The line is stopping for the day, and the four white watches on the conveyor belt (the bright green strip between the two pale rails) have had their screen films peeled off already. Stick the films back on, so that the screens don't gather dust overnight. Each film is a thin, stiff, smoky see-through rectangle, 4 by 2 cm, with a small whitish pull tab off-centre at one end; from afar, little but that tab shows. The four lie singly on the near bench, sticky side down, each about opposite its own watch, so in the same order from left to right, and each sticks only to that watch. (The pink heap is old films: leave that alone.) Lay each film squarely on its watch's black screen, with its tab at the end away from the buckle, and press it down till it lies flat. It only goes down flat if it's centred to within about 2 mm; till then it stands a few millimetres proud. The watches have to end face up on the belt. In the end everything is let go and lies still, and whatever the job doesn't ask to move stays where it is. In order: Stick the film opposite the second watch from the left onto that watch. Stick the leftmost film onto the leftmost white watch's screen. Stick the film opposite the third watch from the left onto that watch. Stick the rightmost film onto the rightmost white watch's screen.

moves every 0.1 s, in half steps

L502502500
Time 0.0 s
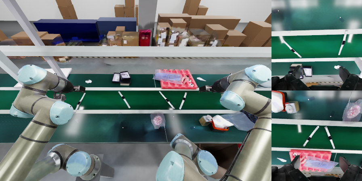C548 R621634368501587549400502498087 L405633367502587550400500504087

L506506503498498498500
L511512506499494496500
L516518511497492493500
L522524514496488491500
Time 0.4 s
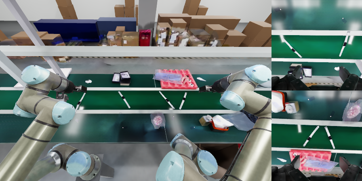C548 R621634368501587549400502498087 L407635368503587549400503500087

L527530517494486489500
L535536517492484486500
L539542518492482486500
L543548518490478486500
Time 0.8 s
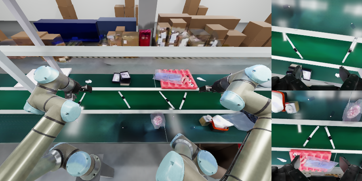C548 R621634368501587549400502498087 L413642371505589545401511489087

L547554519491476484500
L551558520489474484500
L556562517489472484500
L560566515487470483500
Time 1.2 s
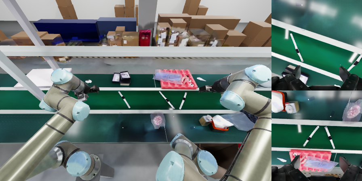C548 R621634368501587549400502498087 L423653374507591540406520471087

L561568511487468483500
L562572508485466483500
L564574504485464483500
L565578500485462483500
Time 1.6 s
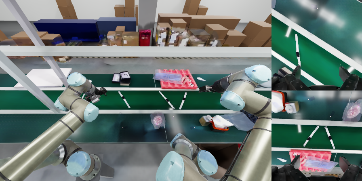C548 R621634368501587549400502498087 L434666376509594533418526449087

L566580496485462485500
L563582489484460487500
L562582485482460488500
L561582481484458489500
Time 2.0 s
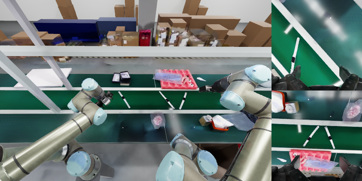C548 R621634368501587549400502498087 L446681374510596526436526428087

L559582479483458491500
L556582474483458491500
L552580471483458493500
L549580467485458493500
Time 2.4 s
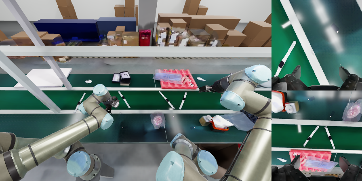C548 R621634368501587549400502498087 L454694370509598519456521413087

L545578464485460495500
L540576461486460497500
L536572460486460497500
L532568457488460500500
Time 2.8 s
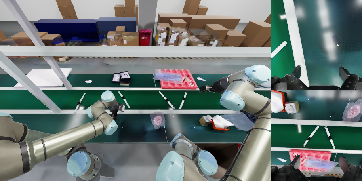C548 R621634368501587549400502498087 L463709362507599511484512402087

L528564459488462500500
L524560458489464502500
L520558461489466502500
L518554461491468502500
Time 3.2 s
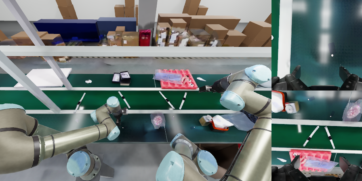C548 R621634368501587549400502498087 L467719356505600507504506400087

L515550462491470502500
L513544464493472503500
L508540467493474503500
L506534471495476503500
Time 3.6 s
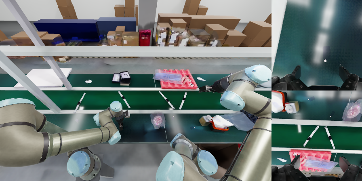C548 R621634368501587549400502498087 L469728348502600502524502403087

L505530474495480503500
L504524478498484502500
L503520482498488502500
L500514488498490502500
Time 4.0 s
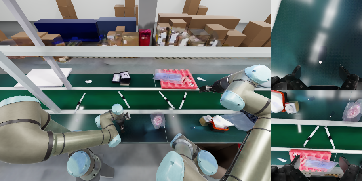C548 R621634368501587549400502498087 L470733345500600501534500406087

L501508492498494502500
L501504496
hold
hold
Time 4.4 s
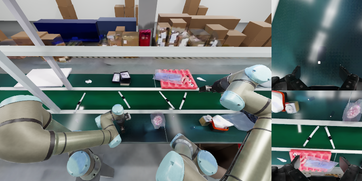C548 R621634368501587549400502498087 L470733344500600500536500407087

hold
hold
L500502500500502500460
L500504500500504500460
L500506502500506500460
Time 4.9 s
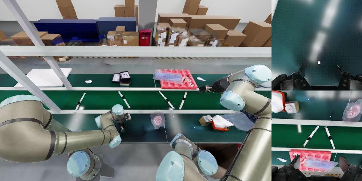C548 R621634368501587549400502498087 L470734344500600500534500406062

L500506502500506500460
L500504502500504500460
L500504500500504500467
L500504500500504500481
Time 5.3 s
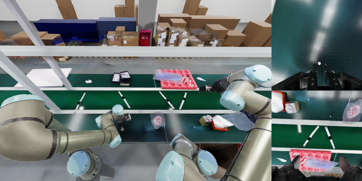C548 R621634368501587549400502498087 L470735344500600500532500405015

L500506500500506500500
L502506502500506500500
L502506502
hold
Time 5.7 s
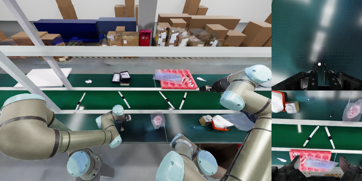C548 R621634368501587549400502498087 L470736344500600500529500404014

L500502500
hold
L500502500
hold
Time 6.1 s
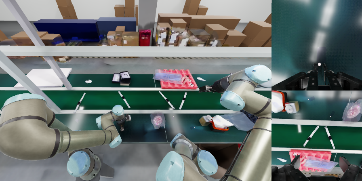C548 R621634368501587549400502498087 L470736344500600500529500404014

L500502502
hold
L500502500
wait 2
L500502500
hold
L500502500
L500502500
hold
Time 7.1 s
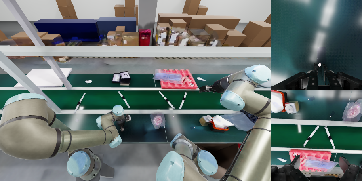C548 R621634368501587549400502498087 L470737344500600500529500404014

L500502500
hold
L500502500
hold
L500504500
L500500500
L500500500
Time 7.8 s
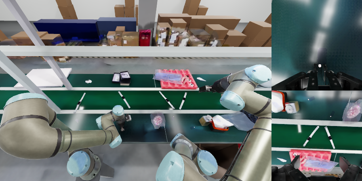C548 R621634368501587549400502498087 L471737345500600500529500404014

L496496497
hold
hold
hold
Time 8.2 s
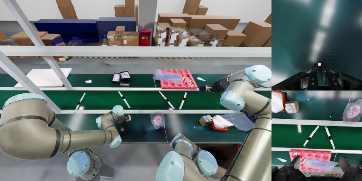C548 R621634368501587549400502498087 L470736344500600500529500404014

hold
L502500500
L504502503
L504502503
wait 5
L500500500500502500500
hold
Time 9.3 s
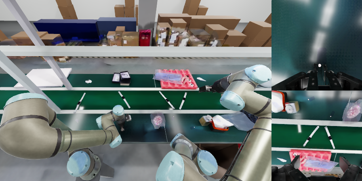C548 R621634368501587549400502498087 L470737345500600500528500404014

L500500500500502500493
L500500500500500500493
L500500500500500500490
hold
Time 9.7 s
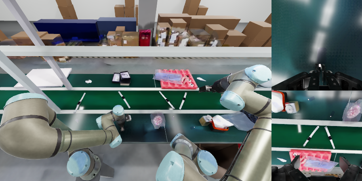C548 R621634368501587549400502498087 L470737345500600500528500404007

L500500500500500500494
L500500500500500500494
hold
hold
L500490500500494500493
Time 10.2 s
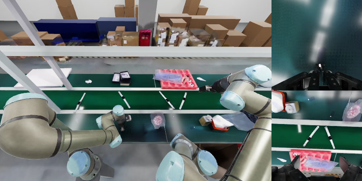C548 R621634368501587549400502498087 L470736345500600500528500404007

L500480500500486500493
L499466526500472500493
L500460553500462500493
L498454573500454500493
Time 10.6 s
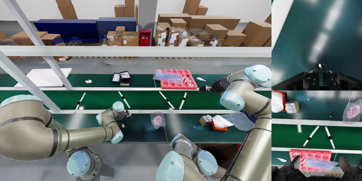C548 R621634368501587549400502498087 L471731349500600500542500409007

L499456571500454500493
L497456571500454500493
L499458571500454500493
L499456571500454500493
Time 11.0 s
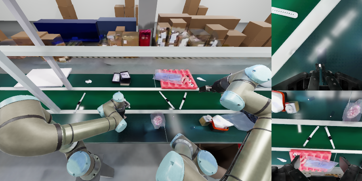C548 R621634368501587549400502498087 L470722364500600500569500428007

L499456571500454500493
L497456571500454502493
L497458571500454502493
L499456571500454500493
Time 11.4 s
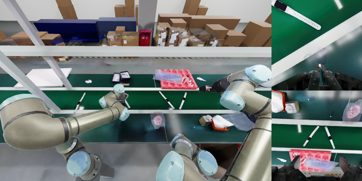C548 R621634368501587549400502498087 L470714377500600500587500451007

L499456571500456500493
L498472542498472500493
L499490516498488500493
hold
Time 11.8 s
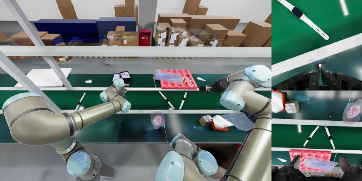C548 R621634368501587549400502498087 L470709385500600500594500466007

hold
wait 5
L501502506500496500493
L504508523500486500493
L509516551500470500493
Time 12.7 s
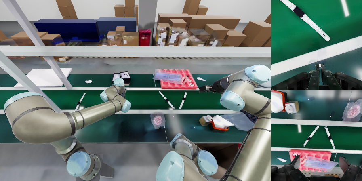C548 R621634368501587549400502498087 L471710387500600500596500471007

L510526575500454500493
L509538591500442500493
L507548603500434500493
L504556609500430500493
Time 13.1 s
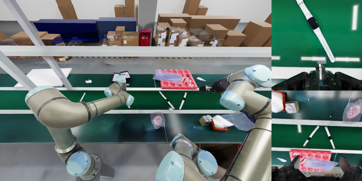C548 R621634368501587549400502498087 L472716401500600500600500502007

L498560607500432500493
L492562598500436500493
L490558586500444500493
L490550565500456500493
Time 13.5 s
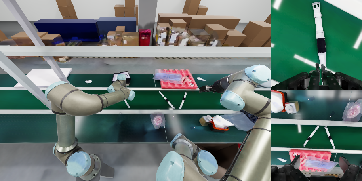C548 R621634368501587549400502498087 L471728421500600500589500546007

L494532542500472500493
L497514518500488500493
L501502506
hold
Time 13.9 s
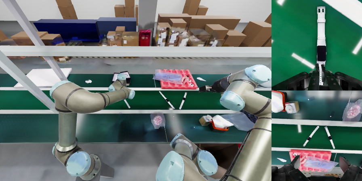C548 R621634368501587549400502498087 L470731424500600500585500553007

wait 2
L500504502
L499506504
L499506504
L499506504500498500493
L498504502
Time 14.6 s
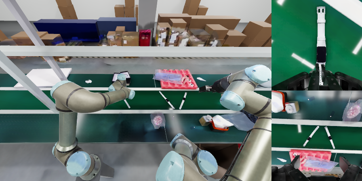C548 R621634368501587549400502498087 L470732425500600500584500554007

L498504502
L500504502
L500506500
L500506500
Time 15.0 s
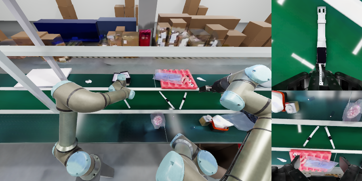C548 R621634368501587549400502498087 L470733425500600500584500554007

L500506500
L500508500
L500506500
L498506498
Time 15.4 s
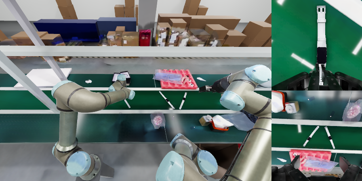C548 R621634368501587549400502498087 L470734425500600500584500554007

L498504498
L498506498
L500504500
L500504500
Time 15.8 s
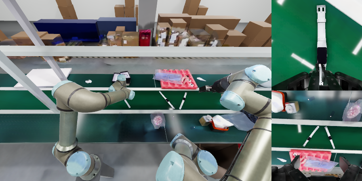C548 R621634368501587549400502498087 L470734425500600500584500554007

hold
hold
hold
hold
L500502500
L500504500
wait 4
L500502500500500500514
L500502500500500500507
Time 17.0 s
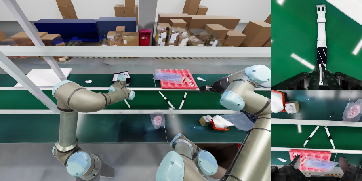C548 R621634368501587549400502498087 L470735425500600500584500554007

L500500500500500500507
hold
L498488498
L498476500
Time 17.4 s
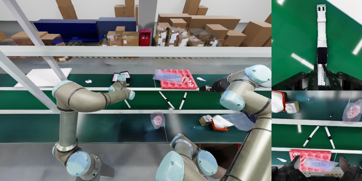C548 R621634368501587549400502498087 L469734425500600500584500554013

L496454497500492500500
L494440499500486500500
L487434493502482500500
L479440490502484500500
